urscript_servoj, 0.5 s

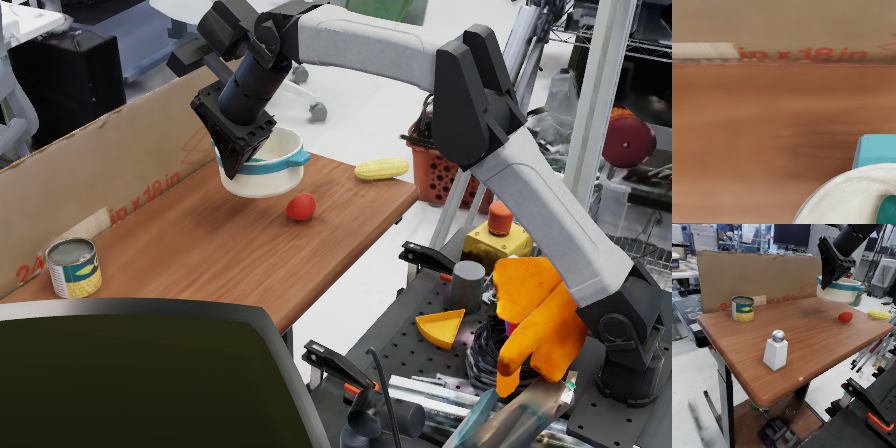R joints 2 138 138 -55 -2 -1, 565 22 121, 56 5 -82, 6 -100 -1, 4. Camera -110 744 687, 47 -68 -56, -82 -57 0
servoj([0.0321, 2.4152, 2.4015, -0.9524, -0.0276, -0.0208])
rq_move(240)

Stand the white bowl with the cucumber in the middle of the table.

servoj([0.1400, 2.3607, 2.1356, -0.6774, 0.0896, 0.1184])
rq_move(255)
